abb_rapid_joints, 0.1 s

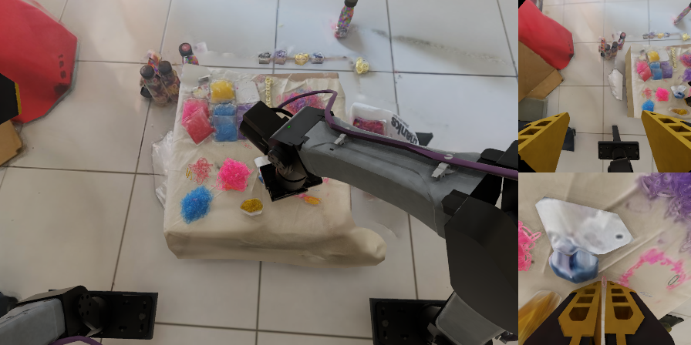R joints 46 117 78 -52 0 28, 253 -47 12, -1 0 -100, 31 -95 0, 3. L joints 13 76 98 -82 5 12, 274 356 312, 50 2 -87, 0 -100 -2, 93. Camera 89 1 610, 31 2 -95, 2 -100 -1
T_ROB_R: MoveAbsJ [46.2,116.6,78.3,-52.0,-0.1,27.9], vmax, fine, tool0;
T_ROB_R: g_MoveTo 2.6;
T_ROB_L: MoveAbsJ [12.6,76.1,97.6,-82.3,5.1,11.5], vmax, fine, tool0;
T_ROB_L: g_MoveTo 92.9;

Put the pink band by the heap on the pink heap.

T_ROB_R: MoveAbsJ [46.0,113.8,78.4,-52.7,0.2,27.8], vmax, fine, tool0;
T_ROB_R: g_MoveTo 0.0;
T_ROB_L: g_MoveTo 93.0;
